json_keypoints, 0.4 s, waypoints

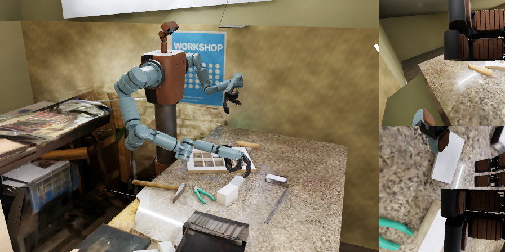R 554 -360 69, -5 -10 -99, -94 34 1, 64, tips -74 -67 113, -89 -142 119, -65 -154 116, -14 -82 62, 5 -92 53. L 355 425 181, 93 1 -37, 0 -100 -3, 147, tips -81 47 121, -118 210 87, -92 222 82, -12 82 61, 8 92 53. Base. Camera 892 -1795 843, -36 87 -34, 93 38 0
{"right": {"points": [560.4, -348.1, 188.6, 594.1, -374.2, 68.8, 514.7, -345.7, 69.9], "thumb": [-74.3, -66.8, 113.2], "index": [-88.8, -141.9, 118.9], "middle": [-65.5, -153.8, 116.1], "ring": [-14.1, -81.6, 61.8], "little": [5.5, -92.1, 53.1]}, "left": {"points": [243.4, 423.8, 225.4, 354.5, 341.5, 178.1, 355.1, 508.1, 183.4], "thumb": [-81.0, 46.9, 120.7], "index": [-118.1, 210.3, 86.7], "middle": [-92.4, 222.3, 82.1], "ring": [-12.1, 82.4, 61.0], "little": [8.3, 91.6, 52.9]}, "base": [0.0, 0.0, 0.000]}

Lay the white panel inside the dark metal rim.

{"right": {"points": [559.9, -348.8, 182.9, 600.9, -369.9, 62.0, 509.8, -337.3, 64.1], "thumb": [-74.6, -65.0, 114.4], "index": [-91.2, -146.7, 119.0], "middle": [-67.8, -158.6, 115.9], "ring": [-14.1, -81.5, 61.6], "little": [5.4, -92.0, 52.8]}, "left": {"points": [243.3, 423.9, 225.3, 354.3, 341.5, 178.0, 355.0, 508.2, 183.2], "thumb": [-80.8, 46.9, 120.7]}}
